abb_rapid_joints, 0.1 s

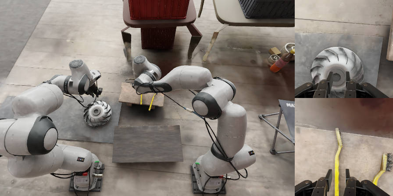R joints 16 35 29 -98 -20 127 52, 506 44 127, 0 -1 -100, 1 -100 1, 30. L joints -9 -12 5 -148 2 136 -6, 430 364 188, 0 1 -100, 0 -100 -1, 28. Camera -108 -17 1210, 46 2 -89, 2 -100 -1
T_ROB_R: MoveAbsJ [15.6,34.7,28.9,-98.3,-20.3,127.4,51.8], vmax, fine, tool0;
T_ROB_R: g_MoveTo 29.6;
T_ROB_L: MoveAbsJ [-8.6,-11.5,5.0,-147.8,1.9,136.3,-5.6], vmax, fine, tool0;
T_ROB_L: g_MoveTo 28.1;

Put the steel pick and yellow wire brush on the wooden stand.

T_ROB_R: MoveAbsJ [11.7,28.9,30.9,-105.2,-18.5,128.5,47.2], vmax, fine, tool0;
T_ROB_L: MoveAbsJ [-10.7,-10.5,2.9,-146.7,0.9,136.1,-7.9], vmax, fine, tool0;
T_ROB_L: g_MoveTo 28.2;
